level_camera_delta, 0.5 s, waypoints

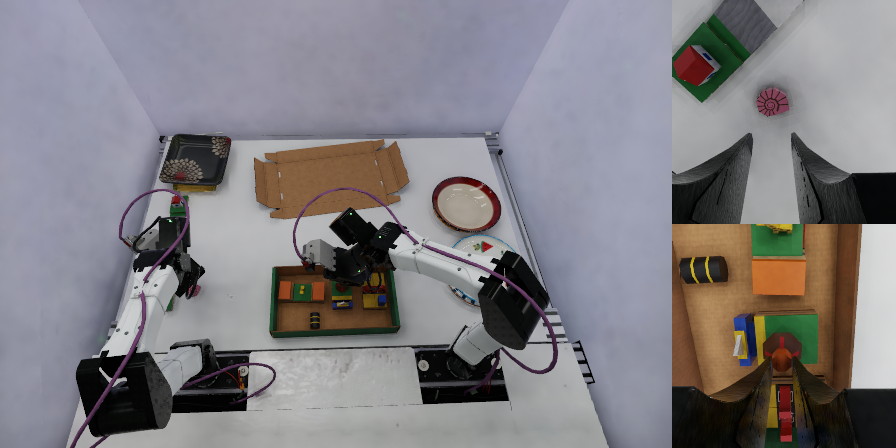R 19 863 351, -52 86 -1, 0 2 100, 14. L -370 875 353, -40 87 30, 60 0 80, 31. Camera 953, 0 86 51, 100 -1 0

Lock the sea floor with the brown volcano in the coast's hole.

R499511501500500499486 L500500500500500500501
